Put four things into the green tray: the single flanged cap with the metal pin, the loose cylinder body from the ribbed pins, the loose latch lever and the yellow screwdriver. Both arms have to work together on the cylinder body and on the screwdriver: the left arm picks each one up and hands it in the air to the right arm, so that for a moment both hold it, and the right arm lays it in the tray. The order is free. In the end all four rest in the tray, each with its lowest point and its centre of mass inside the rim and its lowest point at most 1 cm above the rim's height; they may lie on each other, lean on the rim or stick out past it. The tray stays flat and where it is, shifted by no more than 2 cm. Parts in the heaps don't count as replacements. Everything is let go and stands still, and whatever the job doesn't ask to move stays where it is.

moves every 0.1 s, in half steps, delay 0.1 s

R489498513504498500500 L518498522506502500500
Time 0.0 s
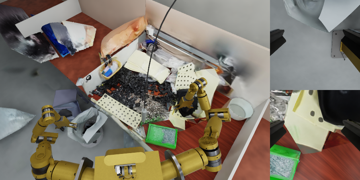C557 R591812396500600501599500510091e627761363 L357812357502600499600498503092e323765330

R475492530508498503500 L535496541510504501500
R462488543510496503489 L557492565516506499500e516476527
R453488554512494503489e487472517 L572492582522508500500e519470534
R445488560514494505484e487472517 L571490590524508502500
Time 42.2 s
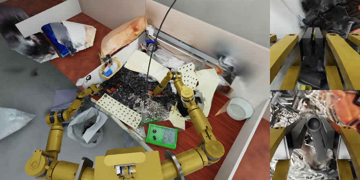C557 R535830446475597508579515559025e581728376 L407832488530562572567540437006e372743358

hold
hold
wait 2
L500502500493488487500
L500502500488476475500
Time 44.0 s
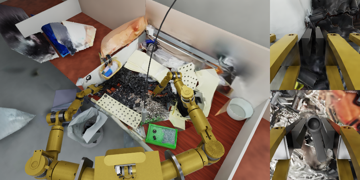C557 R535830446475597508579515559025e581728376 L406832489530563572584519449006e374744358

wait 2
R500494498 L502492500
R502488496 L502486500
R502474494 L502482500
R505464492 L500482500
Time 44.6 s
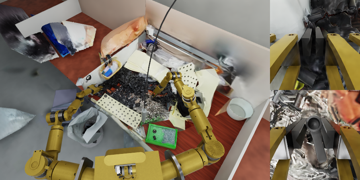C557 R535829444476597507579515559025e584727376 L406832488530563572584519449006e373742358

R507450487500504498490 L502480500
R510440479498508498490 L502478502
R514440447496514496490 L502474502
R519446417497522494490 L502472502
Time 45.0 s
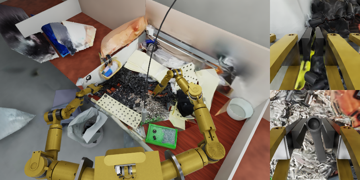C557 R535820438477597507583516554025e593717376 L406829488530563572584519449006e372737359

R518468397497520494490 L502470500
R523488394497522494490 L502472500
R523496388495522492490e556468482 L504472496
R522498383495520492490e543478485 L507474491
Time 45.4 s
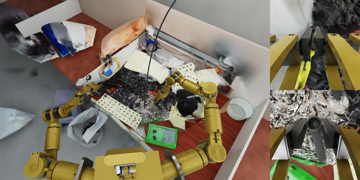C557 R540815416485599507592512537025e607704373 L407823487529563572584519449006e369731360

R517498387495520494490 L514478479
R519498387495522494490 L516480471
R519498387495522494490 L519484467
R519498387495522494490 L515488467
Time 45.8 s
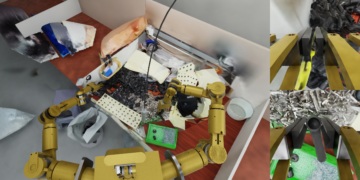C557 R544815391491600504598508518025e613698370 L410817483529563572584520449006e358728358

R517498389497522494490 L517486461
R519500385495520492490e494490498 L522482458
R519502387495520492490e488498501 L522482456
R513506387495520494490 L524480456
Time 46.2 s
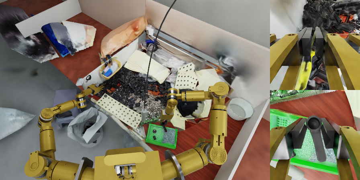C557 R550815368498600502600502499025e613693368 L414814475529563572584519449006e347731355

R510532429496510496490 L524480456
R504558474500502498490 L521480460
R505552488 L517486467
R503536492e493528511 L512490477
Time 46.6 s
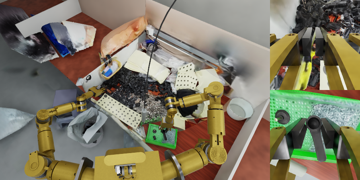C557 R551823356500600501600500491025e608695370 L419811465529563572584519449006e342731353

R502518496498500500514e500518506 L505494488
R502508496498500500514 L502498496
R500502502500500500512
hold
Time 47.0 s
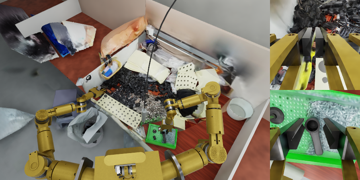C557 R551826355501600500600499491035e607698371 L419810463529563572584519449006e341731353

hold
hold
R500492500 L519494488497496494496
R500484500 L540488473493494485496
R500488500 L564484459488492477496
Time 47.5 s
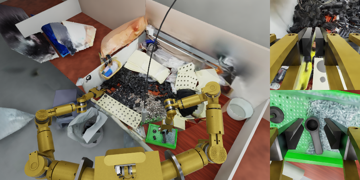C557 R551825355501600500600499491037e607697371 L421809462530563571586515451005e342731353

R500492502 L576484452484488471496
R498468504 L584482453485486467496
R497440508 L588488455483486462496e516540501
R482434547503500510500 L581494463481486462496e516546499
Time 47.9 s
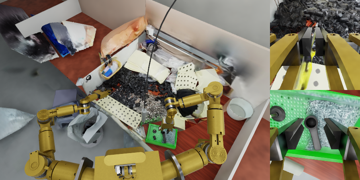C557 R552820355501600499600498491037e610695370 L437805453538563568591489460005e344733353

R467436582505502518500 L577502464479484462496
R462438601502506522506 L577500466481484462496
R457442611502504524506 L575502468481486462496
R445450608504504524506 L573502470481486462496
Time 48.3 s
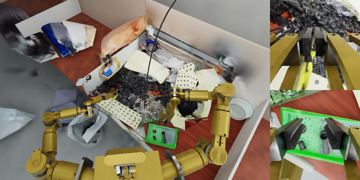C557 R544807372488599501599512493039e619694366 L454803446548560564587457475005e348743353

R434456601504504524500e507538513 L573502470481484462496
R421466588502502522500e484544521 L575504468479484462496
R403474578500502522500 L575504466479486460496
R394486566500502522500 L573502466481486460496e538578473
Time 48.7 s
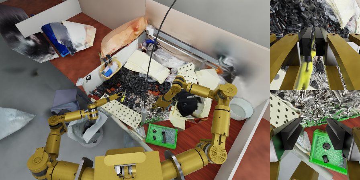C557 R526796395469595504595531491043e618701369 L471802440558552563569428495005e355756350

R385492559502502522500 L575506466479484462496e549582468
R391494553503500518500 L575504468479484462496
R396496548501500516500e438548523 L573502466481486464496
R417498533501500514500e453544516 L556504473486490473496
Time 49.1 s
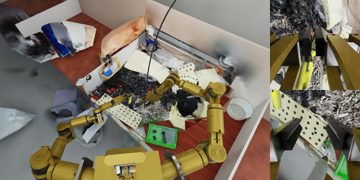C557 R505794407456590507589544492043e609706373 L483801435563544563549413512005e362769345

R438498521499500512500 L544504478490494481496
R471498512 L521504488495496492496
R492502501 L509502493
L502502498
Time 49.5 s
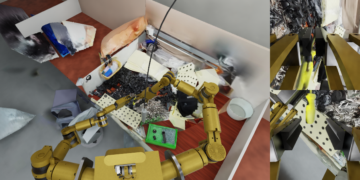C557 R495794411451587506586550492043e602712375 L490802432565541564538409519005e368776341

hold
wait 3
R486512505492502501495
R471524512484502501495
R469532510488502501494
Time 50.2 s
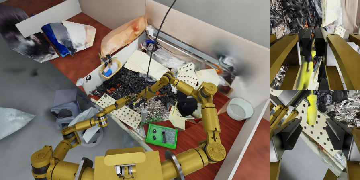C557 R493795412450587503586550489041e599714376 L490802432565541564538409519005e369776341

R470534500492502501500
R480532498
R482530499
R490518499500500500463
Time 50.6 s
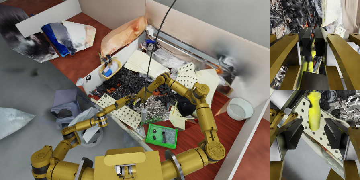C557 R488802412450587499586549486037e592719376 L490802432565541564538409519005e369776341

R496508498500500500463
R500502498500500500476
R500500498500500500480
R500500500500500500480
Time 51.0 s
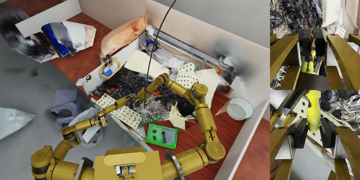C557 R487803412450587499586549485020e591720376 L490802432565541564538409519005e369776341

R500500500500500500480
hold
L500500498500500498520
L500500500500500500520
L500502500500500500516
hold
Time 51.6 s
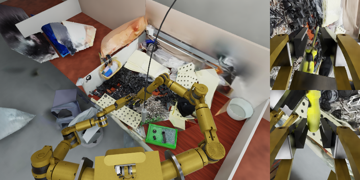C557 R487803412450587499586549486020e591720376 L490803432565541564537409520022e369776340

hold
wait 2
L494496496
R500498500 L489494489
R520478500 L475486484
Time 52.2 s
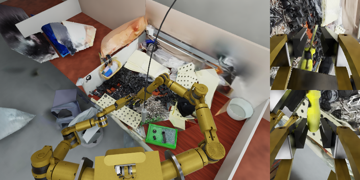C557 R487803412450587499586549486020e592719376 L490801431566540564537409519023e367777340

R538458497500498498490 L461482483
R573472492503496490490 L448474476
R600492482503496484490 L436470471
R612504477503496482490 L448474476
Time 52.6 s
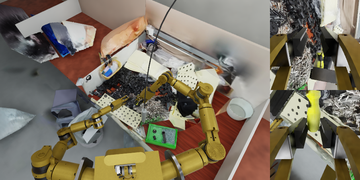C557 R497799409454589498588546488020e598716376 L482797426566540564537409519023e360777339

R618510478503494482490 L457482486
R617514469501494482490e567496487 L476492494
R614516461502494480490e565500485 L492498499
R599520440502494480490
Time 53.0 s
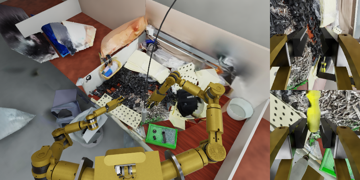C557 R525803401469595497595530494020e613711373 L475794423566540564537409520023e352776338

R586522425504494480490
R564524409503492482490
R545524397501492482490
R525524390501492484490
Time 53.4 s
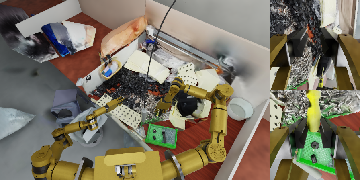C557 R539807385482598498598518497020e620709371 L475794423566540564537409520023e352776338

R509524386503492486490e475502510
R505526384503492486490e457508515
R500528380501492488490
R501530384501492486490
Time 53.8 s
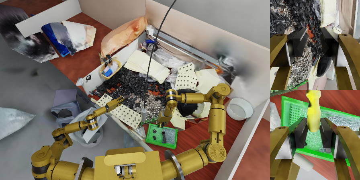C557 R542813358494600499600506500020e612708372 L475794423566540564537409520023e352776338

R499530384501490486490
R500548428501492492490
R500564470500494496490
R503554488
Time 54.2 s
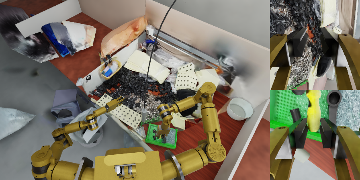C557 R542823343500600501600500504020e598709375 L475794423566540564537409520023e352776338

R501538492
R500518496500500500514
R502506498500500500511
R500498500500498500509
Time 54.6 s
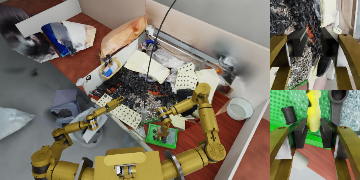C557 R542828342500600500600500504028e596713376 L475794423566540564537409520023e352776338

R500494500
R500468500
R500444502
R498422506
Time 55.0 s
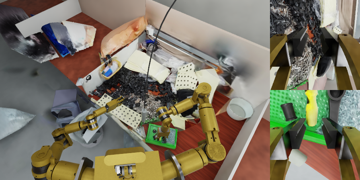C557 R543824341501600499600499505029e597711375 L475794423566540564537409520023e352776338

R498408506
R496424506
R495442508
R496468504
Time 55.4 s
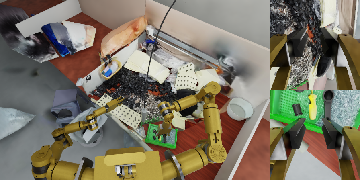C557 R543807341501600500600499506029e600701373 L475794423566540564537409520023e352776338

R496492504
hold
hold
hold
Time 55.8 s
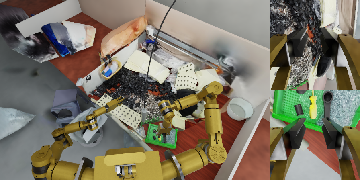C557 R542805341501600500600499506029e600700372 L475794423566540564537409520023e352776338

hold
hold
hold
hold
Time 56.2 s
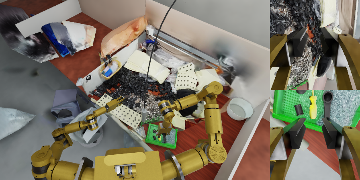C557 R542805341501600500600499506029e600700372 L475794423566540564537409520023e352776338

hold
hold
hold
hold
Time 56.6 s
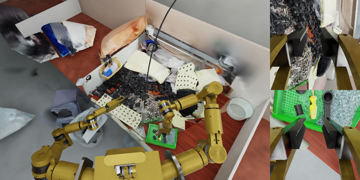C557 R542805341501600500600499506029e600700372 L475794423566540564537409520023e352776338

hold
hold
hold
hold
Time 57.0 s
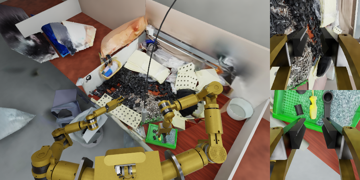C557 R542805341501600500600499506029e600700372 L475794423566540564537409520023e352776338

done
